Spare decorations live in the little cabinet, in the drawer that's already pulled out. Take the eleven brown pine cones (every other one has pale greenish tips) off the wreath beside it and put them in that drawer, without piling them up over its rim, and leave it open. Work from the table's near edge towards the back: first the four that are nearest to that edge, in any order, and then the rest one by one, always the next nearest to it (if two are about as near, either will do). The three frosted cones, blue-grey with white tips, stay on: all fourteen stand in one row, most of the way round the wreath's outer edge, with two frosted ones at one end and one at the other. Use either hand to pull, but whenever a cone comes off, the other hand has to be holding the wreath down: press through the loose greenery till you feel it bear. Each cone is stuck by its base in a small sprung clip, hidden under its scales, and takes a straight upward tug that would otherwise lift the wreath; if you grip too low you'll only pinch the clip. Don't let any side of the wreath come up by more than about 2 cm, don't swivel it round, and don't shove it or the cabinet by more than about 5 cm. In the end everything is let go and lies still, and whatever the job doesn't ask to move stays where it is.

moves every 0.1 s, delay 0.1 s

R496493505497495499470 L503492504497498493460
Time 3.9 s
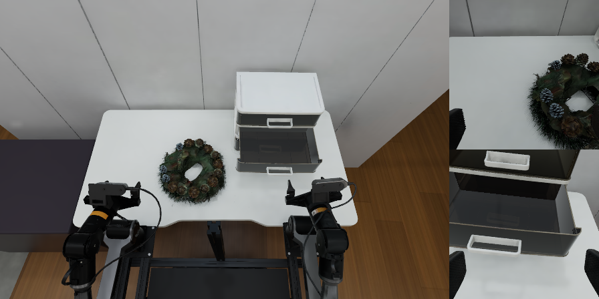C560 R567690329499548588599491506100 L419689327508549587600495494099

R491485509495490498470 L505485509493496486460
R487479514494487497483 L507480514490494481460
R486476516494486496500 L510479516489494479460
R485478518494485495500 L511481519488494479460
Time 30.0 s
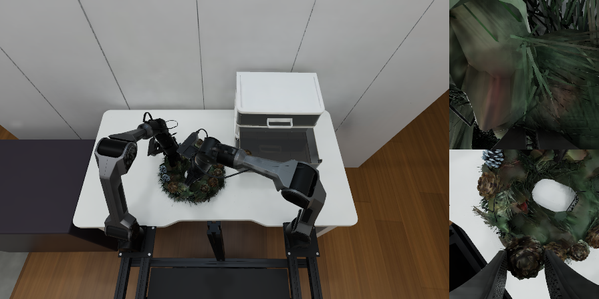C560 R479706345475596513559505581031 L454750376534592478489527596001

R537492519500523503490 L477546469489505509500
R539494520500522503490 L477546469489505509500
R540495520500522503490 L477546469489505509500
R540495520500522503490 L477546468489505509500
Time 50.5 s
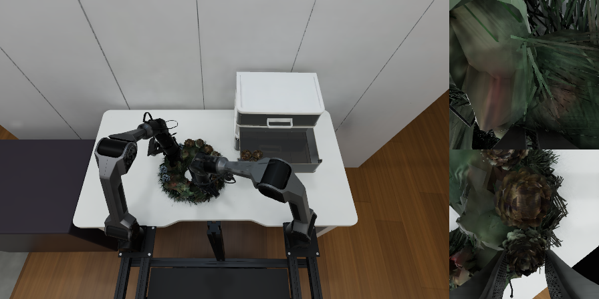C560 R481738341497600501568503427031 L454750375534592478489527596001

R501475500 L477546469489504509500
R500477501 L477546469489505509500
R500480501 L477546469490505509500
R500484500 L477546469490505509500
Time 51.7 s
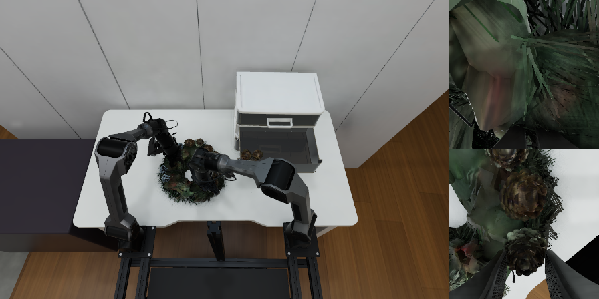C560 R481732341497600501568503427031 L454750375534592478489527596001

L477546469489505509500
R500495500 L477546469490505509500
R501490500501500501490 L477546469490505509500
R513471506506496505490 L477546469489505509500
R525455511510493508490 L477546469489504509500
R537448516514490509490 L477546469489504509500
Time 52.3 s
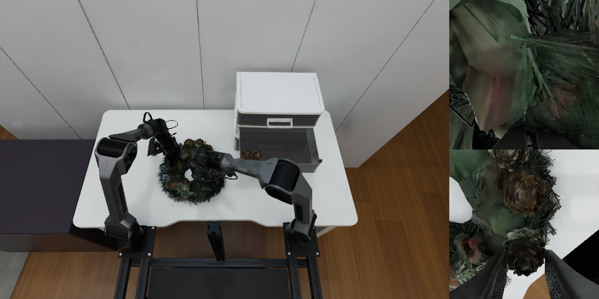C560 R483723342492600505570509429031 L454750375534592478489527596001

R542448521516489509490 L477546469489505509500
R547457524515487506490 L477546469490505509500
R550465525514486504490 L477546469490505509500
R548480524511484499490 L477546469489505509500
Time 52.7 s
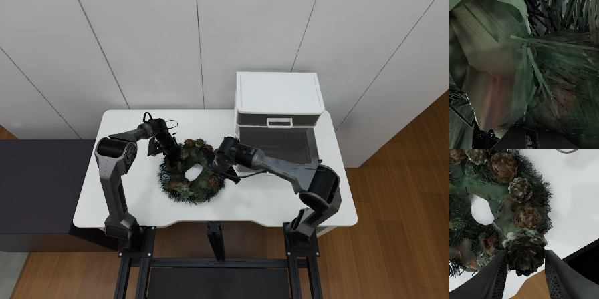C560 R499706348481597517576526440031 L454750375534592478489527596001

R545491522509483495490 L477546469489504509500
R538498519506484493490 L477546469489504509500
R539502517505485492490 L477546469489505509500
R541503516504485492490 L477546469490505509500
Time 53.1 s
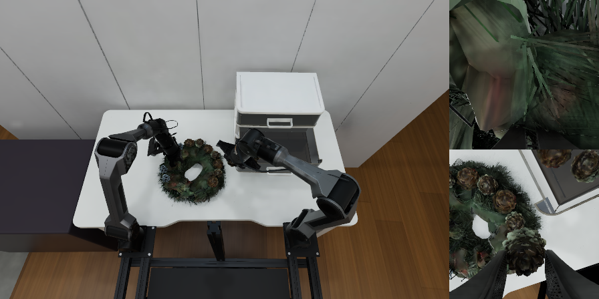C560 R512702355481596523586527456031 L454750375534592478489527596001

R542504515504485492490 L477546469490505509500
R542504515504484492490 L477546469489505509500
R542504515504484491490 L477546469489504509500
R541504515503484492490 L477546469489504509500
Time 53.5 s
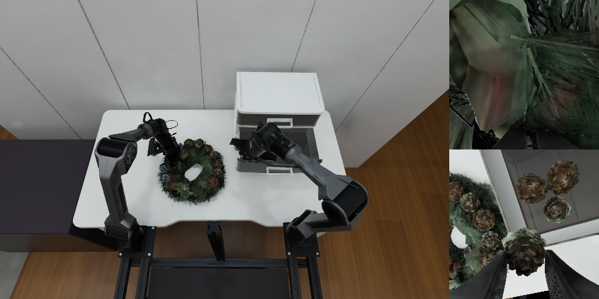C560 R526702361486596524594521472031 L454750375534592478489527596001

R540510514501485491490 L477546469490505509500
R539517514499485491490 L477546469490505509500
R537521513497485491490 L477546469489505509500
R524531509493489492490 L477546469489504509500
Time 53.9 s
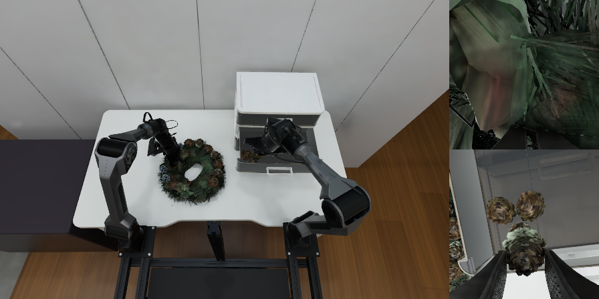C560 R539705365491597523598512488031 L454750375534592478489527596001

R512541505489494494490 L477546469489504509500
R504548502487498495490 L477546469490505509500
R501544501491499497490 L477546469489505509500
R500538502496499498490 L477546469489505509500
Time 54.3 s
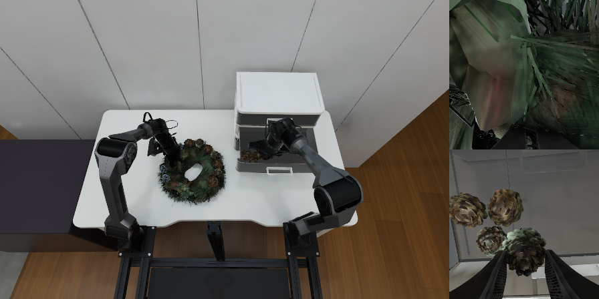C560 R542717366496599510600505492031 L454750375534592478489527596001

R499527502 L477546469490504509500
R499518503 L477546469490505509500
R499511502501500500514 L477546469489505509500
R500508502500500500511 L477546469489505509500
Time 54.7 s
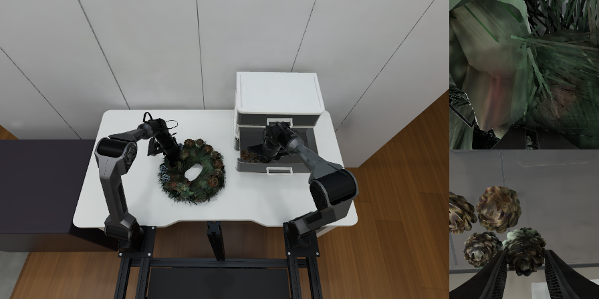C560 R542722366496600509600504492032 L454750375534592478489527596001

R500507501500500500509 L477546469489504509500
R500506501 L477546469489505509500
R500506501 L477546469490505509500
R500506501 L477546469490505509500
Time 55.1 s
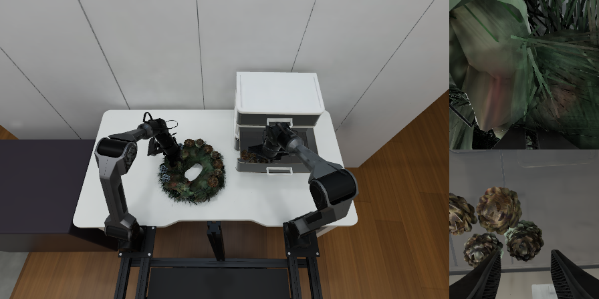C560 R542723366496599509600505492041 L454750375534592478489527596001

R500500501501500501500 L477546469489505509500
R500493500503500501500 L477546469489504509500
R499468499510500504500 L477546469489504509500
R497445498516500506500 L477546469489505509500
